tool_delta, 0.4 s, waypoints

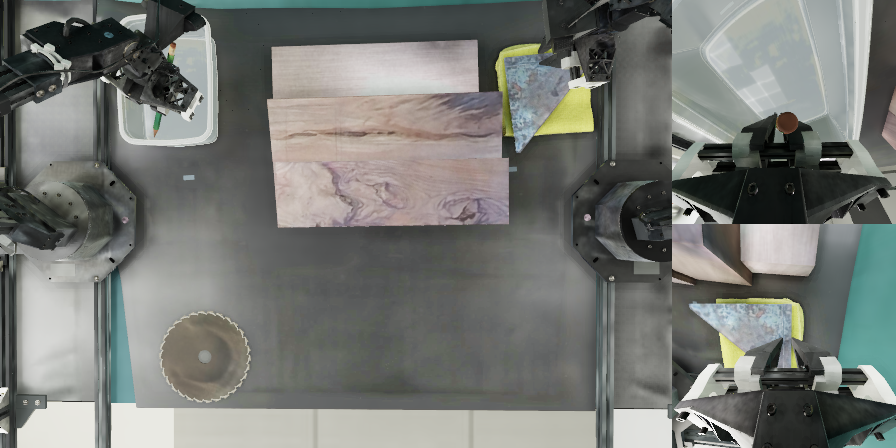R 330 821 273, -34 94 -4, -11 0 99, 15. L -302 824 195, -8 98 -16, 90 0 -43, 4. Camera 857, -2 100 -1, 100 2 0

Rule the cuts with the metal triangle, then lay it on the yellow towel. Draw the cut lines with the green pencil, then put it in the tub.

R501499498500501500515 L499500505500500499523
